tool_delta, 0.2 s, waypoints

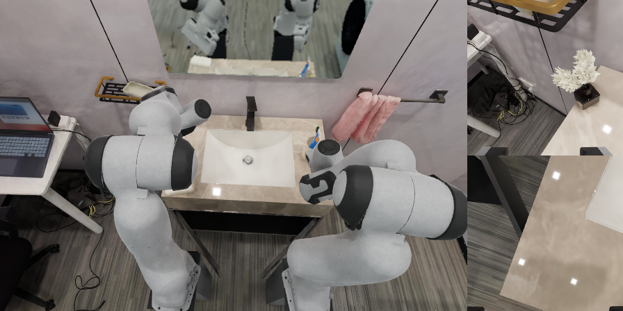R 348 992 479, 17 98 5, -32 1 95, 74. L -251 902 702, -51 78 36, 79 26 56, 44. Camera 1136, -1 85 52, 100 1 0

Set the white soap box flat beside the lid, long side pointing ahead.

R500500500500500500499 L546504504489499516493
